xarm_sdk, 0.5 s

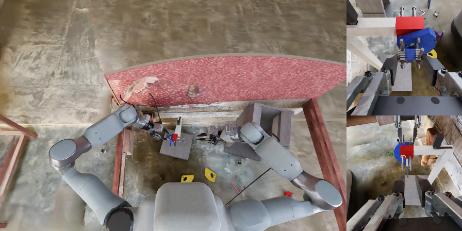R 395 -117 466, 14 75 -65, 98 -18 0, 18. L 430 59 386, -19 -68 -70, -96 26 1, 40. Camera 53 30 1549, 40 -1 -91, -1 -100 0
right.set_servo_cartesian([395.2, -116.7, 465.7, -180.0, -49.6, 79.6])
right.set_gripper_position(155)
left.set_servo_cartesian([430.5, 59.2, 385.8, 179.5, -45.2, -104.9])
left.set_gripper_position(334)

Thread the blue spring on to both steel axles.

right.set_servo_cartesian([392.1, -99.2, 465.3, -189.5, -43.4, 95.0])
right.set_gripper_position(225)
left.set_servo_cartesian([430.2, 59.2, 385.8, 179.6, -45.2, -105.0])
left.set_gripper_position(0)
